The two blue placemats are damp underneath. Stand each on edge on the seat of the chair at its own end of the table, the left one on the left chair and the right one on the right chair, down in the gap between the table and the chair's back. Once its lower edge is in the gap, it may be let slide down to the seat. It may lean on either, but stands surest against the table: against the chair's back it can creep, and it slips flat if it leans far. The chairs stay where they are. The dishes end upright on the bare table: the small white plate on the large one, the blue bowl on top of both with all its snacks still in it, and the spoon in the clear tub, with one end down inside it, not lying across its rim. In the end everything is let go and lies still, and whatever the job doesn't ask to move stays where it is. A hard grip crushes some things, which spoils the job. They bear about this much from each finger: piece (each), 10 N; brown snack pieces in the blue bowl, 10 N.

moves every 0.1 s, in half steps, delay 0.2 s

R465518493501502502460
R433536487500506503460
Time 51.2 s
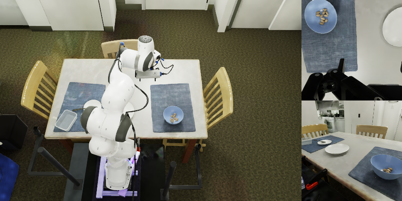C557 R493792474503600500400503502086e449717361

R387558479501510504460
R354570473504512505465
R336576467507514505474
R333578460508516506484
R334578456508516506493
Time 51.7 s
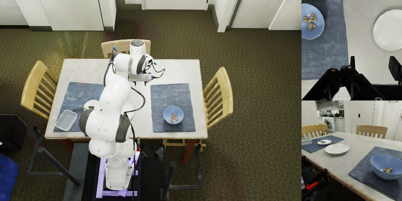C557 R475802472502600497400502506047e447717358

R337578456508516506500
R340578456508516506500
R340580459508518506500
R341580460508518506500
R343580462507518508500
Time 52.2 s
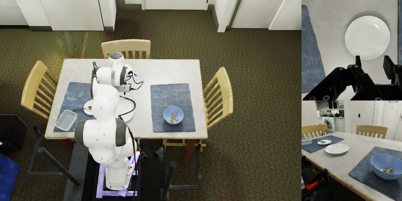C557 R441819464498600499401498514040e445718351

R344580463507518508500
R345580465507518508500
R345582468504518507500
R343584469504518507500
R342586473502518509500
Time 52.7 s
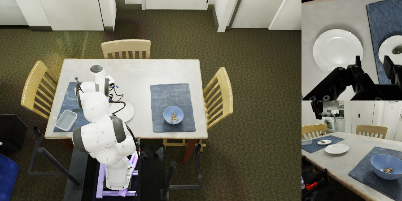C557 R411834457495600502403495522040e442718353

R340588474501518507500
R339590476499516508500
R336590476499516508500
R340586477498516510500
R344580482498516510500
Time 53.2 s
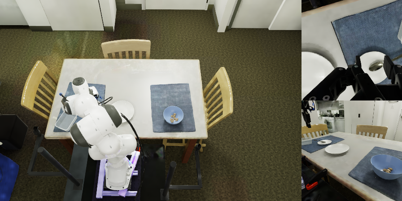C557 R385848451493600505405492529040e438718364

R367568491498514507500
R385558496498512507500
R413544501498510507500
R436530505498508504500
R458518507500506503500
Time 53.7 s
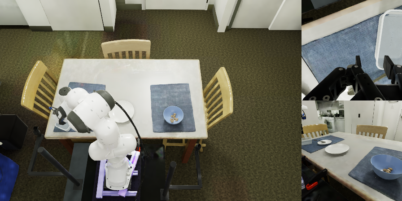C557 R363860446489599505407488536040e431719380

R472506508
R481502509
R485498507
R488498508
R488498508
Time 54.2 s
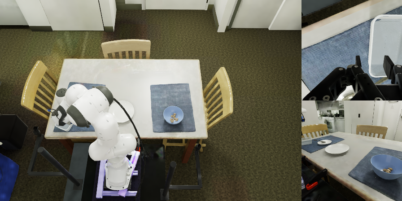C557 R359862446489599504408488538040e429720386

R491500505
R493500504
R496500501
hold
hold
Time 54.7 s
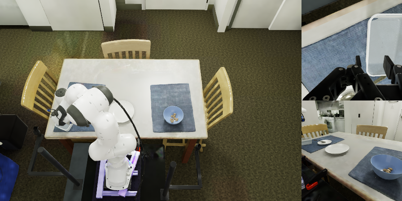C557 R358862447488599505408487538040e429721387

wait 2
R497530503
R493560504
R491586505498498501500
R490600506
R488592508
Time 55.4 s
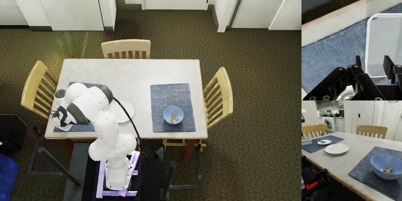C557 R357867447489599507408487537040e427723392

R487578509
R488558510
R491544511
R495528510
R498518510
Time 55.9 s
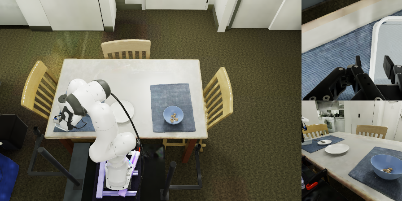C557 R355882447488599504408487537040e422729405

R499508508
R502504509
R504500507
R504500507
R504500507
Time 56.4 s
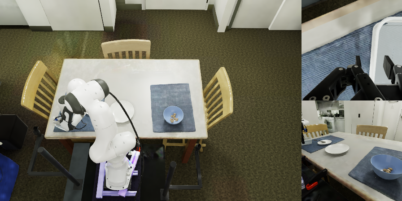C557 R355883447488599504408487537040e420731407

R504500507
R504500505
hold
hold
hold
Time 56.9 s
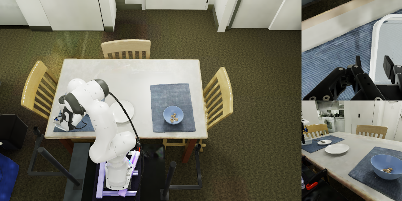C557 R355883448488599505408487537040e420731407

hold
R500498500500500500460
R500498500500500500460
R500498500500500500463
R500498500500500500472
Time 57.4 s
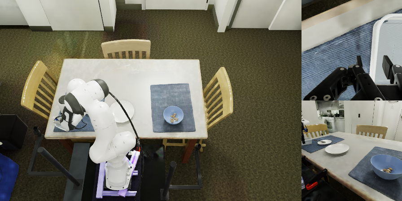C557 R355883448488599505408487537027e420731407

R500496500500500500481
R500496500500500500491
R504458502
R505420503500502500500
R531386526499514498500
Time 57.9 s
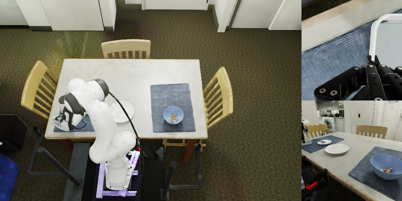C557 R355883448487599505408487537003e422730405

R563366546500524497497
R601388571500536494497
R627418583500544494497
R640456588499552496497
R642484591496556498497
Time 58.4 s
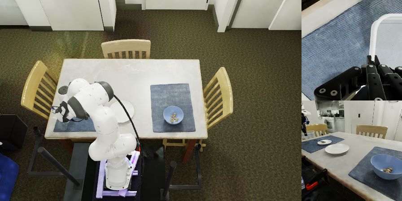C557 R365863462489599509418486556003e429724397

R638498592494560500497
R631502593494562500497
R621500596496562501497
R613500603496562501497
R613504609494562500497
